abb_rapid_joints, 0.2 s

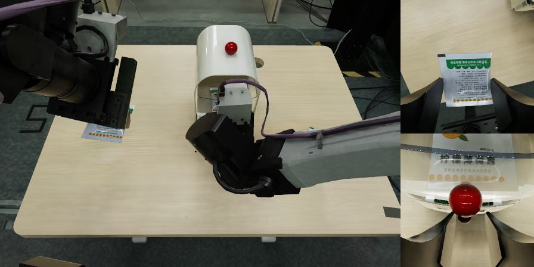R joints 62 118 67 5 53 35, 325 38 54, 90 0 -43, 3 -100 7, 39. L joints -10 65 65 -55 3 4, 258 256 205, 55 -15 -82, -26 -96 0, 65. Camera -42 107 567, 59 -1 -81, -1 -100 1
T_ROB_R: MoveAbsJ [62.1,117.6,67.5,4.9,53.0,34.6], vmax, fine, tool0;
T_ROB_R: g_MoveTo 39.5;
T_ROB_L: MoveAbsJ [-10.5,64.9,65.2,-55.4,2.8,3.9], vmax, fine, tool0;
T_ROB_L: g_MoveTo 65.4;

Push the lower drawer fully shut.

T_ROB_R: MoveAbsJ [62.9,116.1,66.8,6.6,52.0,35.1], vmax, fine, tool0;
T_ROB_R: g_MoveTo 38.8;
T_ROB_L: g_MoveTo 59.6;
